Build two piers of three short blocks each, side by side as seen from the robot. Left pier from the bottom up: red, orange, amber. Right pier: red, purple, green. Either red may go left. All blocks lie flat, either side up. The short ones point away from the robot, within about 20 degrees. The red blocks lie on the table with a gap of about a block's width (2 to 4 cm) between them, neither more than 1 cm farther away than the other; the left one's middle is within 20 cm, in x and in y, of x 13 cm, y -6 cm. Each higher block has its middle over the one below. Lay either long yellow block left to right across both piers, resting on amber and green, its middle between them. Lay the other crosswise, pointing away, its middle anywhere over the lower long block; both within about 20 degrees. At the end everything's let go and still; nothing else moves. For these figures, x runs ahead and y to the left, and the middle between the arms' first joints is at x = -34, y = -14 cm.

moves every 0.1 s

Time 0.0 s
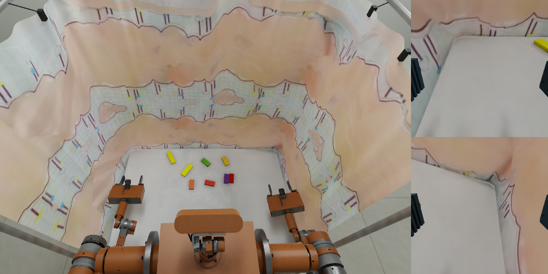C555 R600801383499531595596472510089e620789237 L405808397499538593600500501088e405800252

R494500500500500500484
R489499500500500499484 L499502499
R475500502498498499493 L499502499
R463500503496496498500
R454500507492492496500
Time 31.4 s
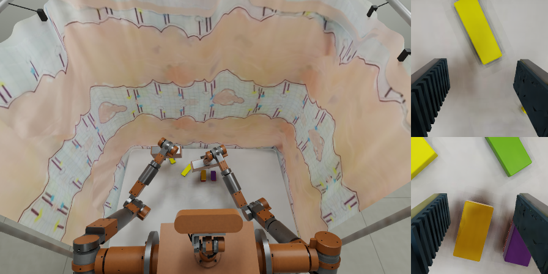C555 R502820419490595528594500533048e555774339 L452816431500597526600500502048e420775347

R508496538505468501500
R508501534504472502500
R507505529503475502500
R506510521502483501500
R505513512501491501500
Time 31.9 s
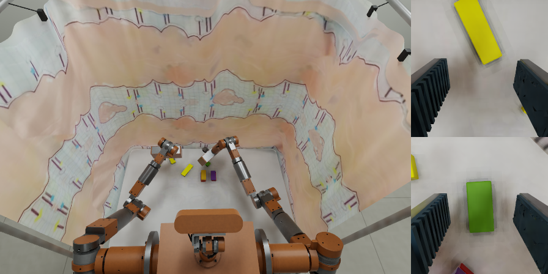C555 R505822435474593526570500571048e565770350 L452816431500597526600500502048e420775347

R502514505501495501500
R501514501
R500508499
R500502499
hold
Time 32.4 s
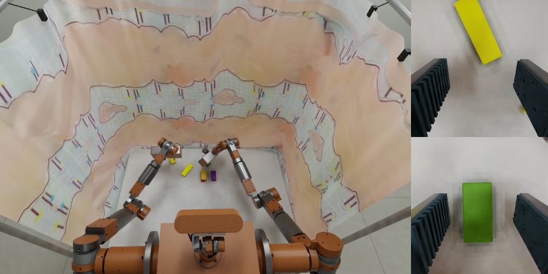C555 R504826435472592526568500573048e565770349 L452816431500597526600500502048e420775347

hold
R500504499
R499508498500498500500
R499512498
R500515499
R501512499499500499493
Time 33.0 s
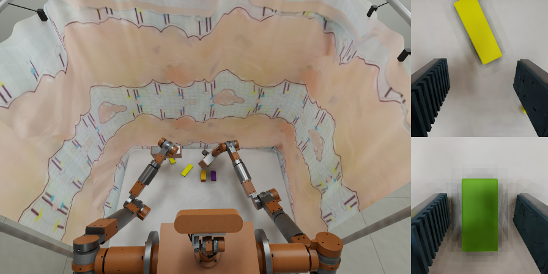C555 R504832435472593525567500574046e565771349 L452816431500597526600500502048e420775347

R500507499499500499493
R500503500500500500460
R500501500500500500460
R500501500500500500468
R500500500500500500473
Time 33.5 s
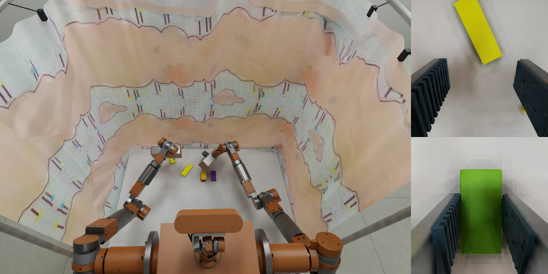C555 R505834434472593525567500574028e565771348 L452816431500597526600500502048e420775347

R500500499500500500473
R500500500500500500473
hold
R500494499
R501488498500501500490
R504478492500508500490
R507469486500515500490
R511475476501524501490
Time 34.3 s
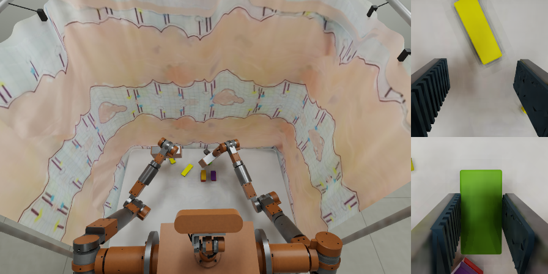C555 R508822430477593530579500561028e565775344 L452816431500597526600500502048e420775347

R514485468501531501490
R514496464500532500490
R514503463500533500490
R511506470500526501490
R507508477500518501490
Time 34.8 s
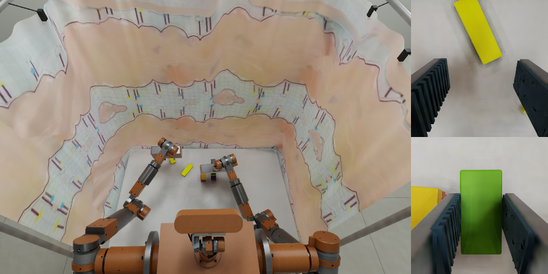C555 R515822414495593537599500512028e560785328 L452816431500597526600500502048e420775347

R504508487500510500490
R502507495500504500490
R501503498
hold
hold
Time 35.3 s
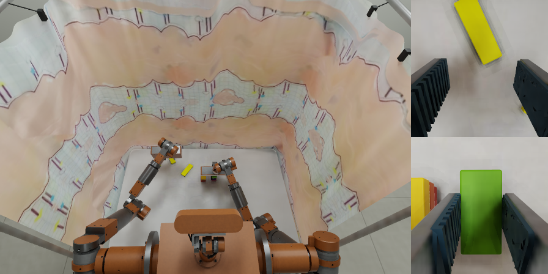C555 R517824411499593538600500502028e560787325 L452816431500597526600500502048e420775347

hold
R500504500
R499508499
R500508499
R500507500
R500504500500500500521
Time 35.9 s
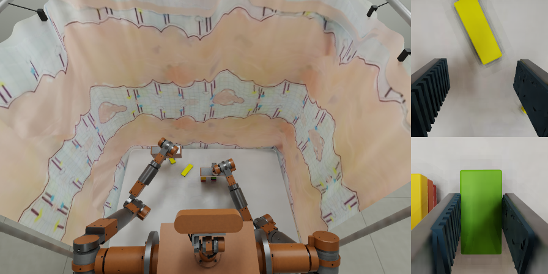C555 R516827411499593538600501502030e560787324 L452816431500597526600500502048e420775347

R500502499500500500521
R500501500500500500516
hold
hold
hold
R500497500 L500500503500496500500
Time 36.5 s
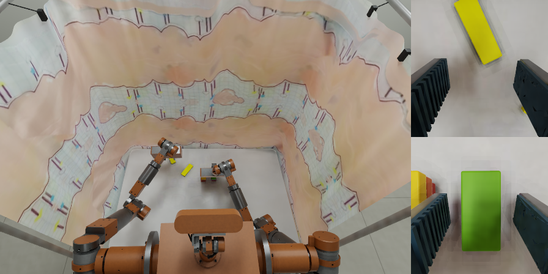C555 R516827410499593538600501502048e560787323 L452816431500597526600500502048e420775347

R500494500 L500500506500493500500
R503488496 L501503511500486500500
R507483492 L501506517500479500500
R516481482500500500540 L502509518500478500500
R524481472500500500540 L502511518500478500500
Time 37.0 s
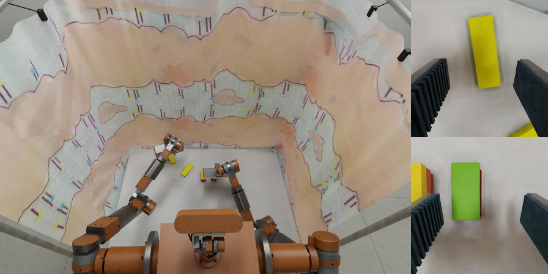C555 R521819404499593538600500502064e562789321 L451820439490597524593500536048e427770351

R532488464500500500530 L502512513500485500500
R537493458500500500517 L501511507500492500500
R539498456500500500505 L500513503500496500500
R539501456 L500514501
R539502455 L500508499
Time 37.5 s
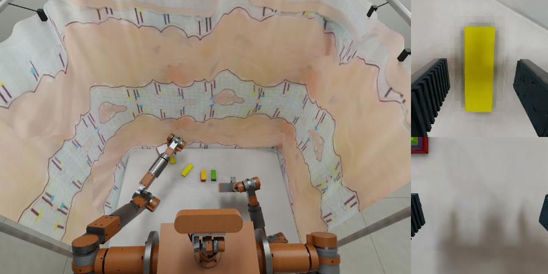C555 R542816382498592538600501502087e575799305 L451826442488596524588500547048e431767353

R540502455
R536501461
R531501466e519507467
R521501476e511504475
R512501485
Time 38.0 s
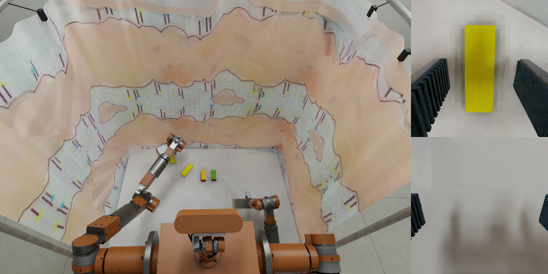C555 R557816364499593537600501502087e586803289 L451826442488596523588500547048e431767353

R506500493
R502501498
hold
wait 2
L500504500
L499508500
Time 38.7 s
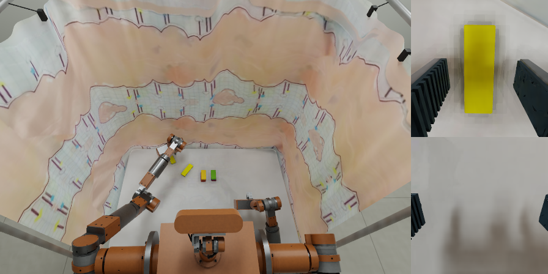C555 R558816363499593538600501502087e587803288 L451826442488596524588500547048e431767353

L499512499
L499516499
L500513499500501500493
L500508499500500500493
L500504500500500500460
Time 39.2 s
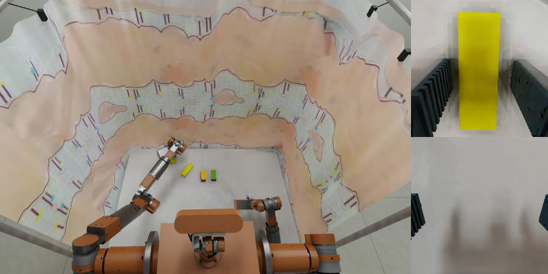C555 R558816363499593538600501502087e587803288 L451833442488596524588499547038e431768352

L500501500500500500460
L500500500500500500468
L500500500500500500473
L499501499500500500473
L500500500500500500473
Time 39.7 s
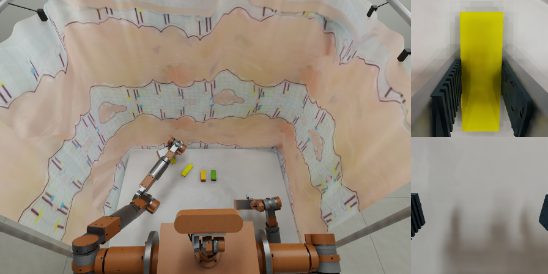C555 R558816363499593538600501502087e587803288 L451833442488596524588499547028e431768352

hold
hold
L500498499500501500490
L501495499
L507490496500507500490
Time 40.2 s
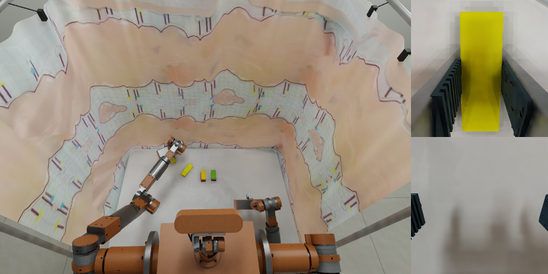C555 R558816363499593538600501502087e587803288 L452831442489596524590499544028e431769352

L513486493500514500490
L522483489500522500490
L528480485500528500490
L531480483500531500490
L532480482500532500490
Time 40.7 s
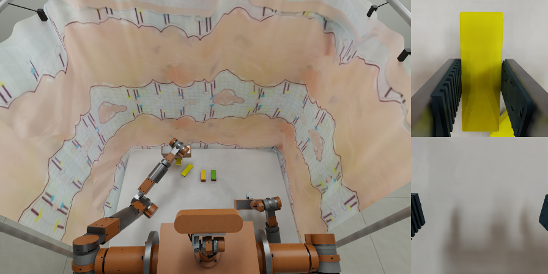C555 R558816363499593538600501502087e587803288 L466821434501596526600500496028e429772349

L532484482500532500490
L532488483500533500490
L531494482500533500490
L531497482501532500490
L532500482501532500490
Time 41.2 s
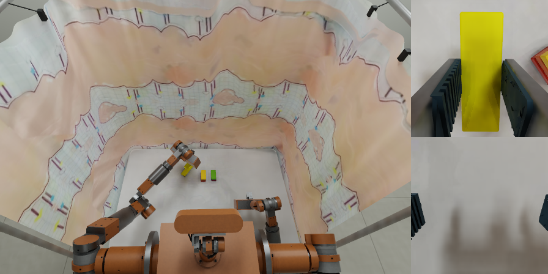C555 R558816363499593538600501502087e587803288 L484817423517597520577500437028e427772350

L532501482500532500490
L531501482500532500490
L532501483500532500490
L531502483500532500490e515490505
L530502483501531500490e517489505
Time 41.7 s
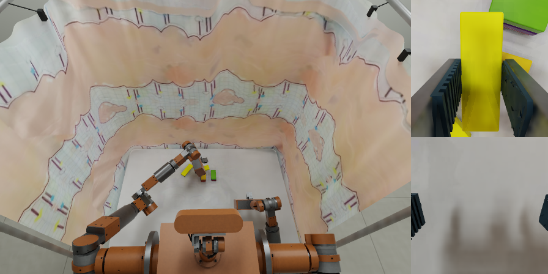C555 R558816363499593538600501502087e587803288 L502819414525597507525500403028e431767353

L525503486500524500490
L518503490500517501490
L510503495500509500490
L504505498500504500490
L501503500
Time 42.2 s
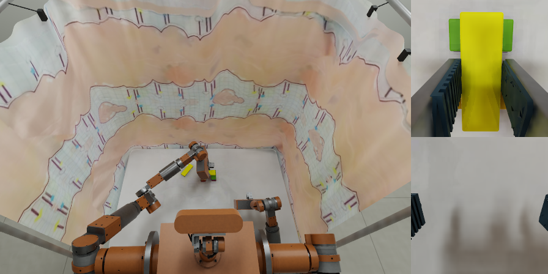C555 R558816363499593538600501502087e587803288 L508821410526597500502500400028e435764355

hold
hold
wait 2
L500504500
L501508500
L501508499
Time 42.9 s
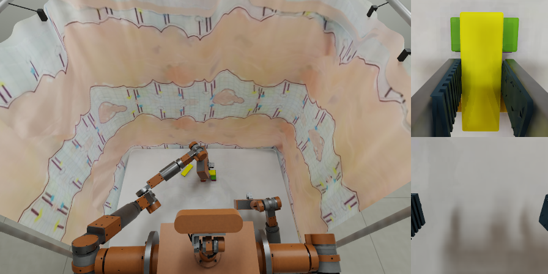C555 R558816363499593538600501502087e587803288 L509822410526597501502500400028e435764355

L500507499
L500504500500500500521
L500502500500500500521
L500501500500500500516
hold
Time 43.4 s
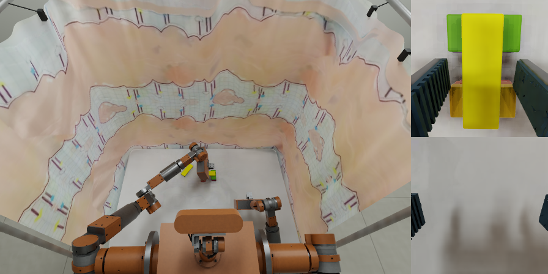C555 R558816363499593538600501502087e587803288 L509824410526597501502500400047e435764354

hold
hold
L499493500500499500500
L499487500
L492487504500492500500
L484489507500485500500
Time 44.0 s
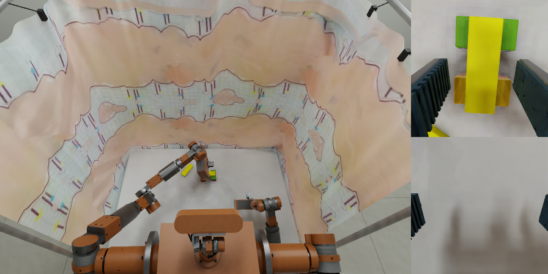C555 R558816363499593538600501502087e587803288 L507819411526597503511500401047e434765354

L473495510500477500500
L465499513500470499500
L460502514500467499500
L459502514500465500500
L464504512500469500500
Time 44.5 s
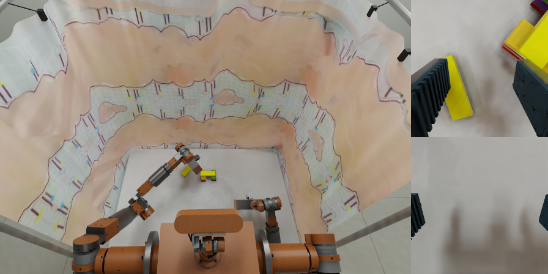C555 R558816363499593538600501502087e587803288 L487818419520596518565501424047e426773349

L469506510500473500500
L478511506499482500500
L488515504499490500500
L494515502500495500500
L499514499
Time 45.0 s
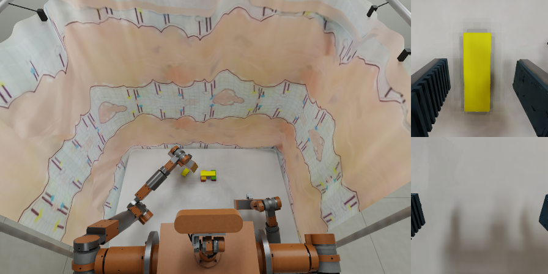C555 R558816363499593538600501502087e587803288 L479825421515596522581500442047e424777345

L500508499
L500502500
hold
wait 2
L497504500
L496508500
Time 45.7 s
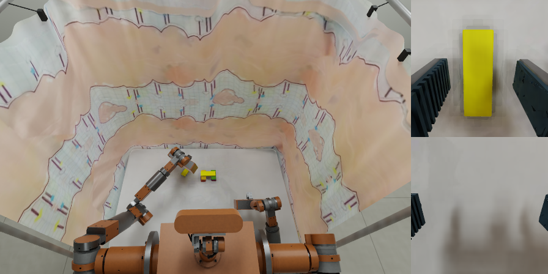C555 R558816363499593538600501502087e587803288 L478827421515596522581500442047e423778344

L497513499
L498516499
L499512500500499500494
L499508500500499500494
L500504499500500500460
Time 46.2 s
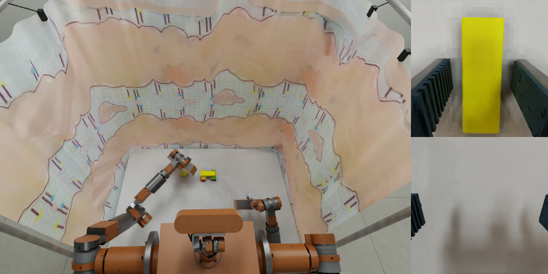C555 R558816363499593538600501502087e587803288 L477833421515596522582500443043e423780342

L500502499500500500460
L500501500500500500468
L499500500500500500473
L499500500500500500473
L500500500500500500473
hold
L501494500
L501487500500499500490
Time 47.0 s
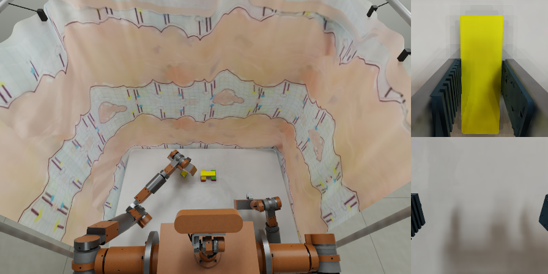C555 R558816363499593538600501502087e587803288 L477833421515596522582500442028e422780342

L511472497500493500490
L521460494500488500490
L535463490500482499490
L544470487500477499490
L549484485500476499490
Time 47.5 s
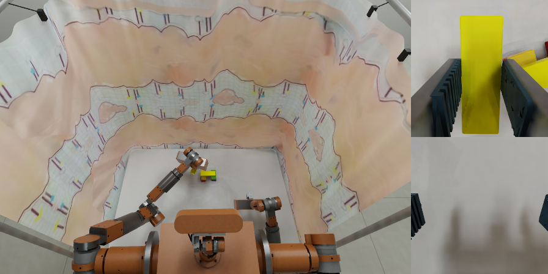C555 R558816363499593538600501502087e587803288 L492815417507596525596500473028e440775343

L550497484500475499490
L540503486500480500490
L530505489500486500490
L517506493500492500490
L507505497500497500490e496497506
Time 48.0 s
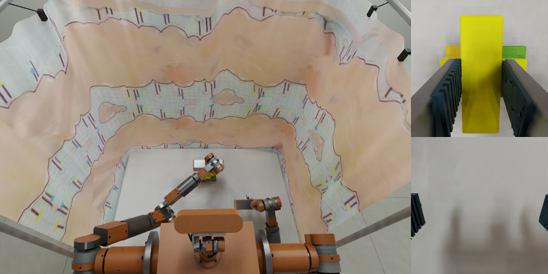C555 R558816363499593538600501502087e587803288 L508818411500597526600500501028e457771338

L502503499e491498508
L498500502
hold
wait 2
L500504500
L500508500
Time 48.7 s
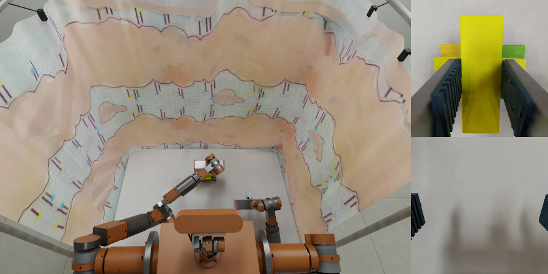C555 R558816363499593538600501502087e587803288 L509819411500596527600500502028e455771340

L500508500
L500507500e492500506
L499504500500500500521e490499508
L498501501500500500521
L500500501500500500516
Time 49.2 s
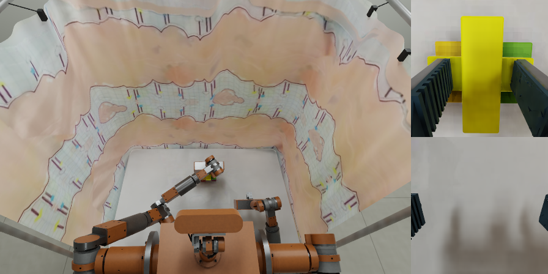C555 R558816363499593538600501502087e587803288 L508822411500597526600500502045e452771341

hold
hold
hold
L499493499
L498487499
L490474497
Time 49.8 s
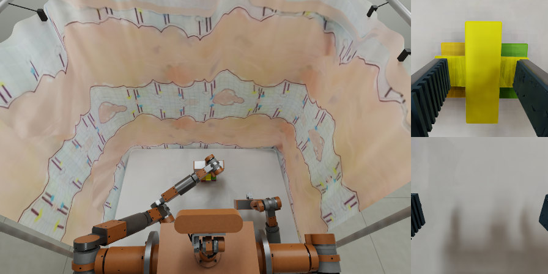C555 R558816363499593538600501502087e587803288 L507817410500597526600500502047e451771342

L481464493
L470470489500500499540e477509504
L460479485500500499540e470515501
L459490486501500500530
L464499486500500500518
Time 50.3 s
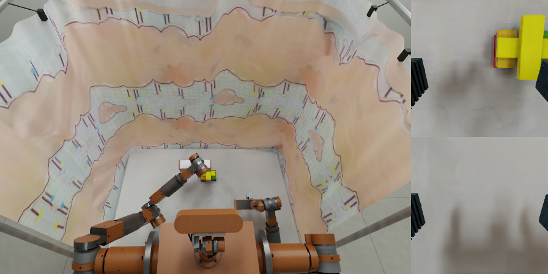C555 R558816363499593538600501502087e587803288 L490805403500596527600499502085e440776342

L475501490500500500505
L485501495
L493501497
hold
hold
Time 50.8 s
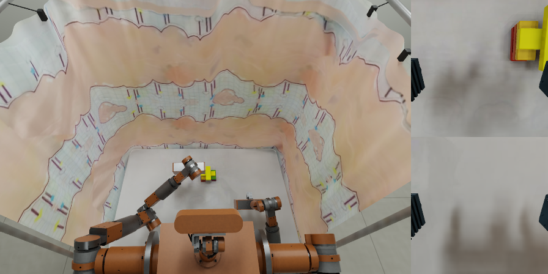C555 R558816363499593538600501502087e587803288 L484805401500596527600499502088e435779340

hold
hold
hold
hold
hold
